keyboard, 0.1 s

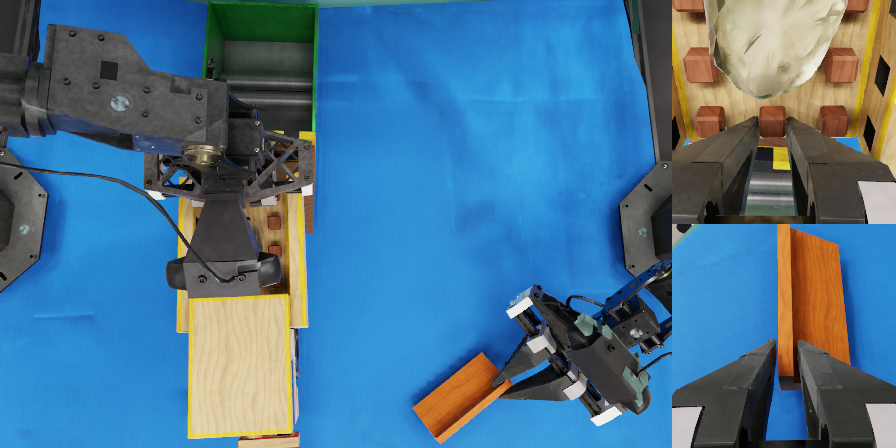R 212 632 -53, -66 57 -49, -60 0 80, 8. L -89 543 156, -3 100 4, -100 -3 -5, 13. Camera 681, 2 98 21, 100 -2 0

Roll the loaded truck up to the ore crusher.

R> d1 f1 x8 L> r3 w4 i1 x13
